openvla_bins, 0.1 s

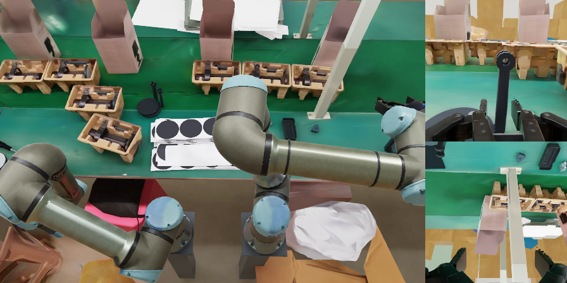R 555 -129 996, 0 -45 89, -100 1 1, 87. L -657 63 1352, -1 -72 70, 100 -2 0, 35. Camera 1218, -1 -52 -85

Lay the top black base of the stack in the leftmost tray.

128 128 128 128 128 128 255 128 128 128 128 128 128 90
